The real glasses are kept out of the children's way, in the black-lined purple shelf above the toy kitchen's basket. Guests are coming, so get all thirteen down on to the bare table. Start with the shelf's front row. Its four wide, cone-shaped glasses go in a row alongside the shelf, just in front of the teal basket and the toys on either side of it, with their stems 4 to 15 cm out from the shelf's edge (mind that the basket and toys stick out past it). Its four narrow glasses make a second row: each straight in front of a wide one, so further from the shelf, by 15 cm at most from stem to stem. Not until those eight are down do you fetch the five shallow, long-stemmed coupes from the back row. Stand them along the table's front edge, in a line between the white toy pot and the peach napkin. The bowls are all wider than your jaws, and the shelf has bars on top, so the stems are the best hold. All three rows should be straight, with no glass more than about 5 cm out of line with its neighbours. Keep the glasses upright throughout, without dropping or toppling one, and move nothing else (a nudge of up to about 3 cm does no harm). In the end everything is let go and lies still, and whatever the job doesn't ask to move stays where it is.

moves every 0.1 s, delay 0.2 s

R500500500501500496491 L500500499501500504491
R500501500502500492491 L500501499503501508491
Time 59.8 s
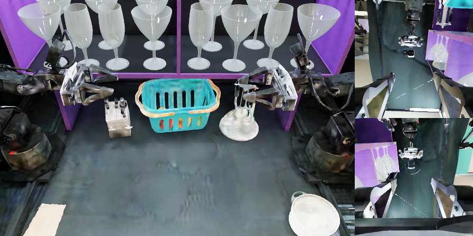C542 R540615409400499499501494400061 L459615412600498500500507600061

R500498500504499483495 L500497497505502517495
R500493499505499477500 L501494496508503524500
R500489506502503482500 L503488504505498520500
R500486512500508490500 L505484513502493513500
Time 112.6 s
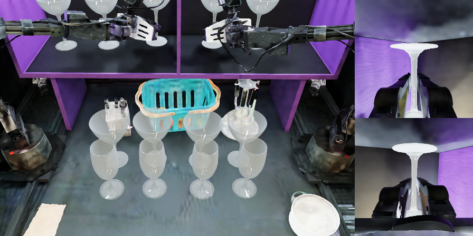C542 R530609486468525591406500467008 L482610486560527575422499562005

R498502452 L491500448
R499505451 L492502445
R500504453 L494501447499503500497
R501505453 L496501448499503500497
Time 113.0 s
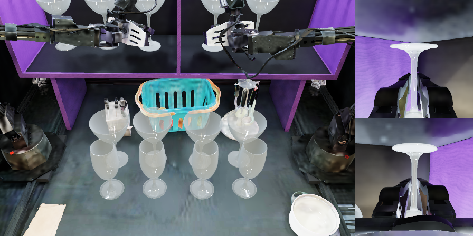C542 R529607473466524591406500466008 L479609472561526575422499563005

R501502446499498499493 L498500445499504500497
R501500438 L500498440499505501497
R502501428500496499493 L505499430499507501497
R502501423500496499493 L509500423500508501497
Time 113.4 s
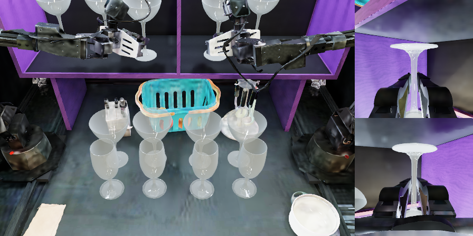C542 R530605451465525590407500464008 L477607451564526572425500567005

R501503419500495499493 L515502417500510500497
R501508419500494499493 L519504416500511500497
R501514419501493499493 L523509417501512500497
R501518419501493498493 L525511417501512500497
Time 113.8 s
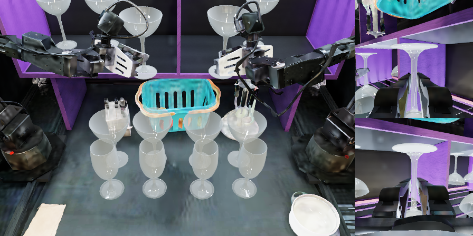C542 R531605427460525588409499459008 L480607427571527565432500574005

R501521419502493498493 L525514417502512500497
R502524419502493498493 L525515417502512499497
R502529421502493499493 L524519417501513499497
R502531422502492499493 L523523418501513499497
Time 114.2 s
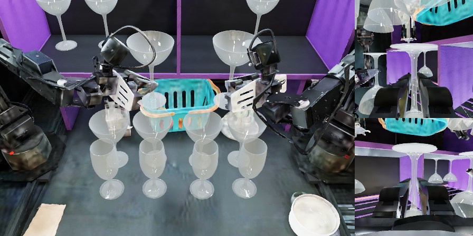C542 R532610399452525584413499451008 L488612400579527555443500582005

R501537430502492499493 L520528425501512499497
R499540436502492499493 L516532431501512499497
R495549449502493499493 L511540442501511499497
R492554459501494499493 L507546450501511499497
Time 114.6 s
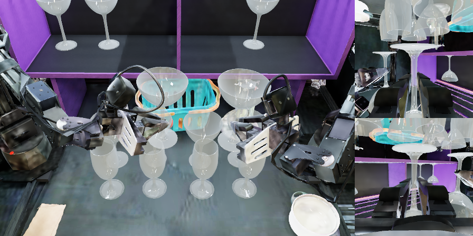C542 R532620374444525579418499442008 L494622375586528543455500589005

R488565470501494499493 L501558461501510499497
R485572475501494499493 L496570468502510499497
R487573482502494499493 L494575476503508500497
R490571488503495499493 L494573481503508500497
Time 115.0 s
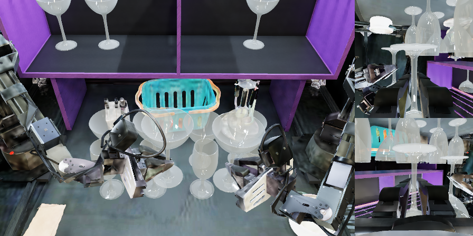C542 R527644361438526574423498436008 L495644361591527533466502594005

R494563493503497499493 L494564487503506500497
R497557498503498498493 L495557490503505501497
R500547501503499499493 L495546493503503500497
R502538503503499499493 L495539495503502500497
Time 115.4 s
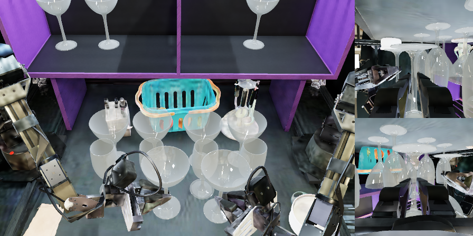C542 R524662357435526572426498433008 L495663358592527528470502595005

R502528504 L496528497
R503522505 L496521497
R503515505 L496513497
R504510505 L496509498
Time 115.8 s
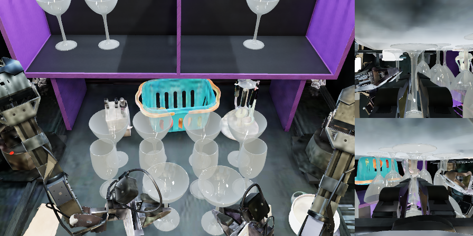C542 R523672357434526571426499432008 L494673357592527528471500596005

R504507504 L496506498
R504507505 L496505497
R504506503502501500540 L497504496501501500540
R505505501502501500540 L498504494501501500540
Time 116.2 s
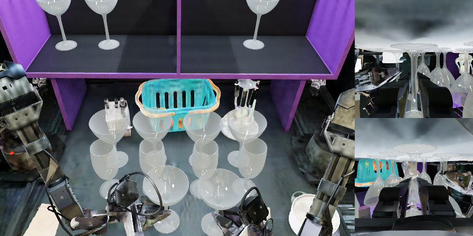C542 R523673357434526571426499432008 L494675357592527528471500596005

R504504501502501499535 L498503494501501500538
R504504502502500499515 L498504494501501500518
R505505503 L497504495501501500506
R505505503 L497504496
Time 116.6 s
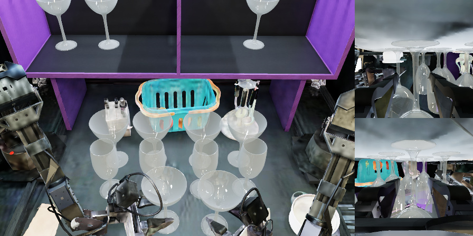C542 R523673357435526571426498433051 L495675357592527528471500596052

R505505503 L497503496
R505505503 L497503496
R504505504 L498502497
R504504503 L499501498
R503502501
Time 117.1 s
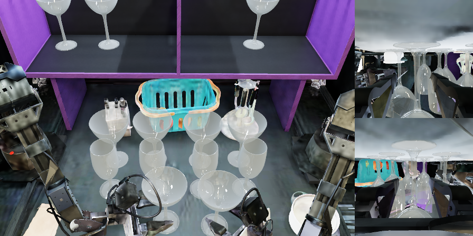C542 R524674357435525571426499433052 L494675356592527527472500596052

R502502500
hold
hold
hold
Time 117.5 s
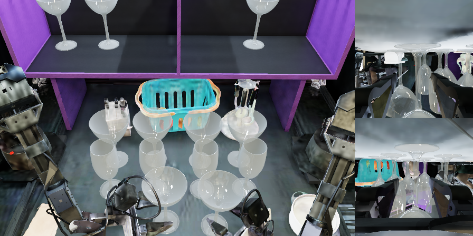C542 R524674357435525572426500433052 L494675356592527527472500596052

hold
R505497496 L494497501
R510494492 L488494502500499500500
R524486486 L476485505500496500500
R534479482499500500500 L466476507500495500500
R545467489498501500500 L457465508500493500500
R550461499497502500500 L453458509500492501500
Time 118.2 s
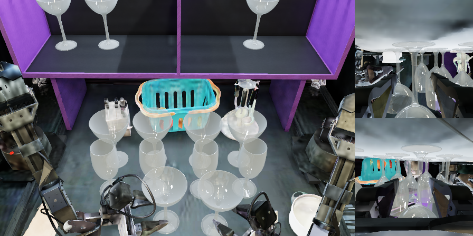C542 R533671354435524572426501433052 L486671357591527532467499594052

R547455514498504499500 L456453511499490501500
R542453524498505499500 L461452514499490501500
R534450535498506500500 L469451519499489501500
R530448541498506500500 L476449523499489501500
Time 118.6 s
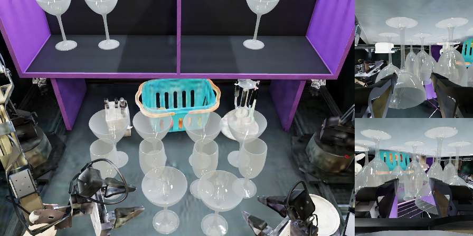C542 R548659357438525574423501436052 L473656358588527540459500591052

R522450547499506499500 L483451530499488501500
R517453551499506499500 L487451535499488500500
R512460555499506499500 L489457547499487500500
R508465559499507500500 L491461558499485499500
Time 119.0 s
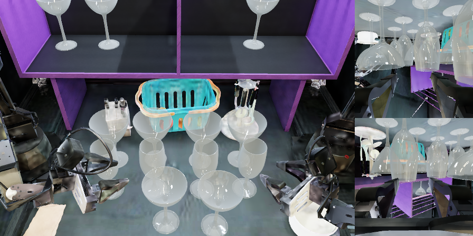C542 R557641372443527578419500441052 L466640367581528551447498585052

R505469567500507500500 L490470571500484500500
R504471574500507500500 L488476578501483500500
R503474578500507500500 L486481581501484500500
R503477580500507500500 L485484582501484500500
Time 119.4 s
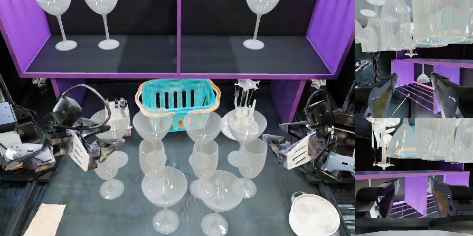C542 R559630395450528582415500448052 L462627388571528564433501574052

R503479580500506500500 L484487580501485501500
R504481579501506501500 L484488580502485501500
R505483575501505501500 L483489579502486500500
R505484571502505501500 L482490579502486500500
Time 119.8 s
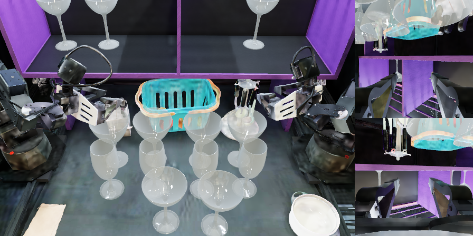C542 R561621427458529586410499456052 L455620419556529578419501558052

R505487564502504500500 L482491575503486500500
R505488558502503500500 L482491572503487501500
R505490552502502500500 L483492567503488501500
R504491549503502500500 L483494564503489501500
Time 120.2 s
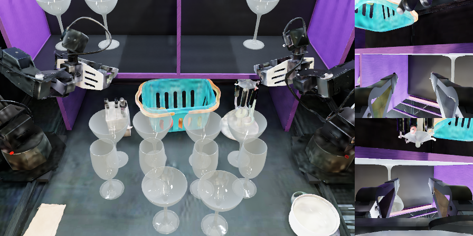C542 R563617447462528588408499461052 L449616442544528585411502545052

R503492546503502499500 L486496558502491502500
R503493545502502499500 L488497554502492502500
R502494543 L492498546502494502500
R500493541502500500500 L495498540502496501500
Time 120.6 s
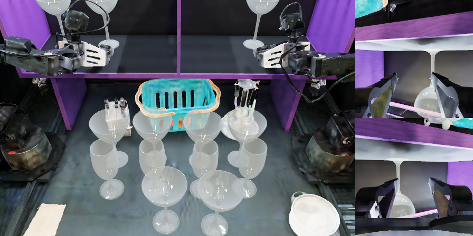C542 R566615466466527590406499465052 L443614465532527591405501532052

R498492533 L499498531501497501500
R496492527 L501498525
R494493516 L503499515
R494493508 L503499508
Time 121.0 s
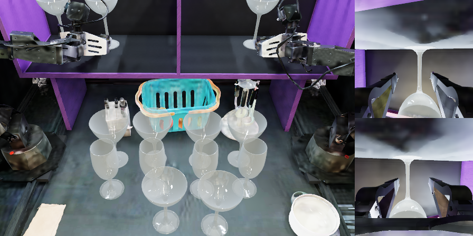C542 R568615476467527591406499466052 L440613475528527592404502528052

R493493504 L504499504
R493494503 L503500503
R493494503 L503499503
R494494503 L503499503
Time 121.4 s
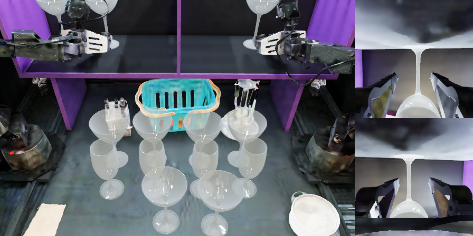C542 R568615477467526591406499466052 L441613475528527592404502529052

R496496502 L502499503
R498498501
hold
hold
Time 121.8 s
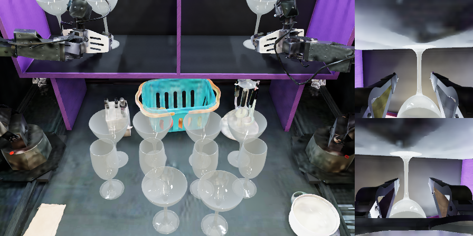C542 R566614478466526590406499465052 L441613476528527592404500529052

hold
R501499511 L500499509
R501499521500501500500 L500500519500499500500
R502499530 L500500529
R500499533 L502500533500498500500
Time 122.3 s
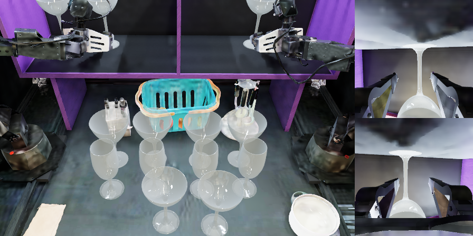C542 R566613481466526590406500465052 L442613479528527592404500529052

R499500528 L503499528
R498500521 L504499521
R498499511500500501460 L503499510500500500460
R499499504500500501460 L502499503500500500460
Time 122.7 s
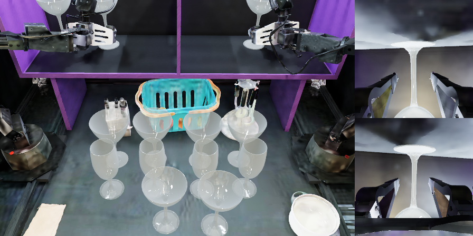C542 R566614492467526591406501466045 L442614490525527593404500527045

R499499500500500501463 L501499500500501499462
R500500499500500501482 L500499500500501499481
R500500499499500501494
R500500499499500501494
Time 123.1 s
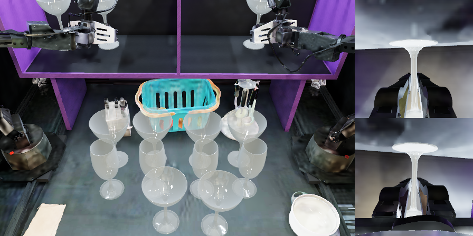C542 R566613492467526591406501466008 L443613490526527593404500528004

R500499499500500501494
R500497499 L499498499
R500494499 L499495499
R501492500 L499492499
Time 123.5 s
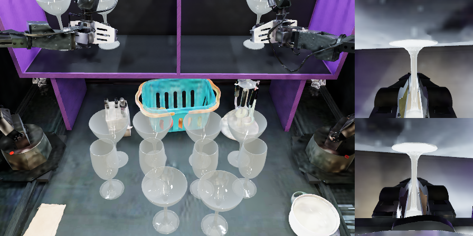C542 R566613492467526591406500466008 L443613490526527593404500527004

R501489500 L500489500
R501490500 L500490500
R501492499 L500491500
R501493499 L500493500
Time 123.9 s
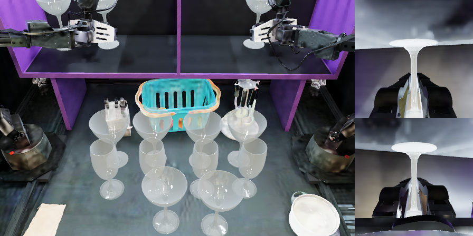C542 R566612492467527590406500466008 L443612490526528592404499527004

R501493499 L500494500
R501493500 L500494500
R501493500 L500495500
R501495499 L500495500
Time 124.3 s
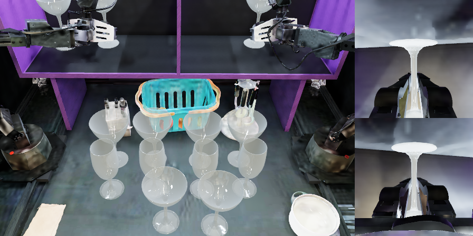C542 R566612492467527591406500466008 L443612490526528592404500527004

R500498499 L500497500
hold
hold
hold
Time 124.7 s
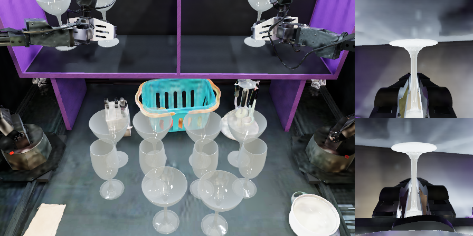C542 R566611492467526591406500466008 L443611490526527593404500527004

hold
R498499493 L501498494
R497498486 L503497487
R493497471 L507497473
R491499460 L511497461
R491503453 L512499454500503500497
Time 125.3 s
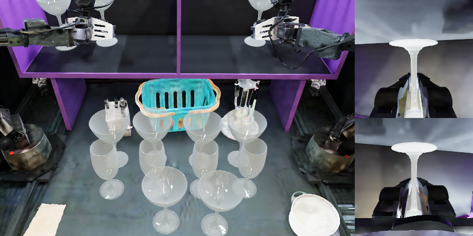C542 R565608488467525591406500466008 L442609487525527593403500526004

R492507452 L510502452
R494507453 L508503453
R494506454499499498494 L508504454499502502497
R495503453500498498494 L509502451500503502497
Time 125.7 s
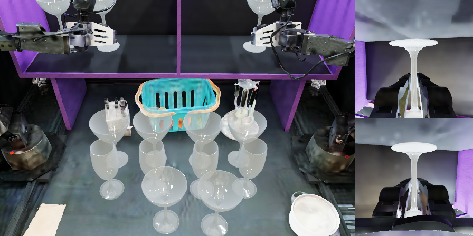C542 R561607469466525591406498465008 L446607469527526593404500528004

R494501453 L510498447500504501497
R494499450500498498494 L513496439500505501497
R492496447501497498494 L515497433500505501497
R491498441501496499494 L516500427501506501497
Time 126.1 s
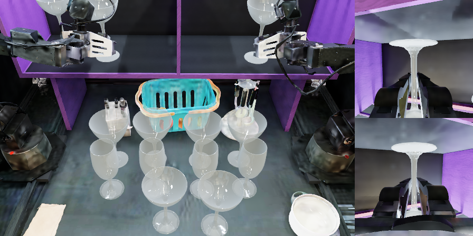C542 R559606454464526590407499463008 L449605453531526591405500532004

R491500437501496499494 L516502423501507501497
R491504430502495499494 L515507421501508501497
R491507424502494498494 L515509421501508500497
R492510421502494499494 L514513422501508501497
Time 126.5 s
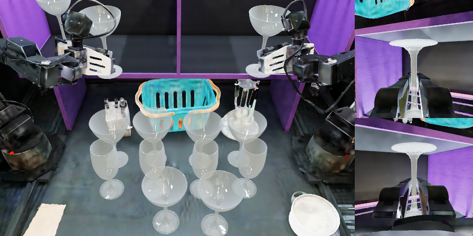C542 R556606428457526587410498456008 L456605424540526588409500541004

R494513420502493499494 L513516422501508501497
R496517421503494499494 L512519422502508501497
R497518421503494499494 L511521422502508500497
R498523423502495499494 L509525424501509500497
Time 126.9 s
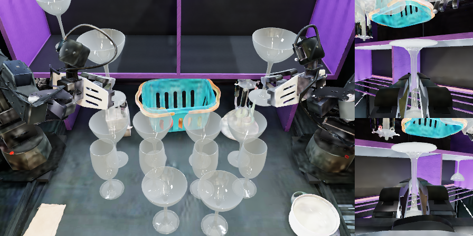C542 R553610399450526582414499448008 L461610397548526584413500549004

R500526424502495500494 L508528427501509500497
R501532433502498500494 L505534436501508500497
R502536440 L502537444501507500497
R501544456502503500494 L500545455501506500497
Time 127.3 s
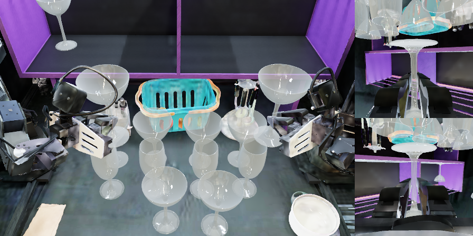C542 R553618376445526580417499444008 L464619375555526579418500557004

R501551468502506500494 L498552464500506499497
R501561481501511500494 L497561473501506500497
R500568488501514500494 L496568479501506500497
R501567495501515500494 L495570488502504501497
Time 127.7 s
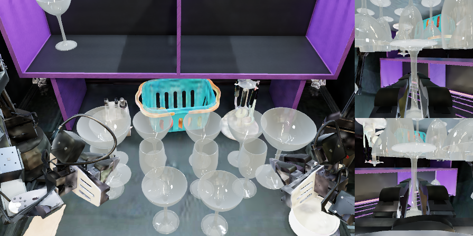C542 R553636361450525583414499449008 L465636361561526575422501563004

R503564498502516499494 L495567493502503501497
R504556500502514499494 L495559498503503501497
R505549500501512500494 L495551500503502501497
R504539501501508500494 L495541502
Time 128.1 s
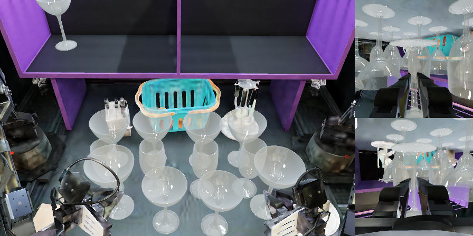C542 R554659359465525590407500464008 L466659357564526572425502566004

R503532502501506500494 L494534503
R502522504502504500494 L494524504
R502515505 L494517504
R501508505 L494510504
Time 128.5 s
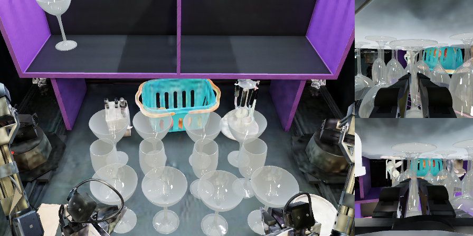C542 R554672358472525593404500471008 L466671357564526572425501566004

R501503504 L494506504
R502501505 L494504504
R502501505 L494502504
R503501503501501500540 L494502503502500500540
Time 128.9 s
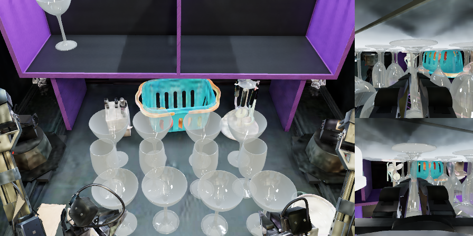C542 R554674358472525593404499471008 L466674357564526572425500566004

R504501501501501499540 L494501502502500500540
R503500502501501500535 L494501502501500500538
R502499503501501500515 L494500501501500500518
R503498503 L494500501501500500506
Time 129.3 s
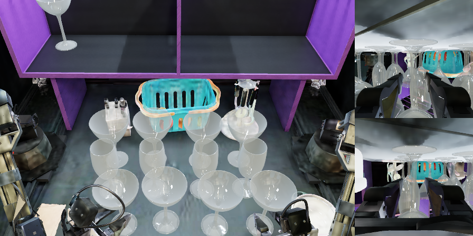C542 R554675357472525593404499472049 L466674357564526572425500566048

R503498504 L494500501
R503498504 L494500502
R503498504 L494500502
R503498504 L495500502
R502498504 L496501502
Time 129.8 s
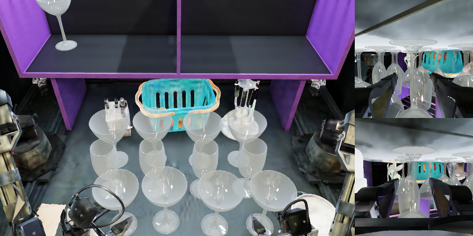C542 R554675357473525593404499472051 L465674356564526572425500566051

R501498503 L498500503
R501498501 L499500502
hold
hold
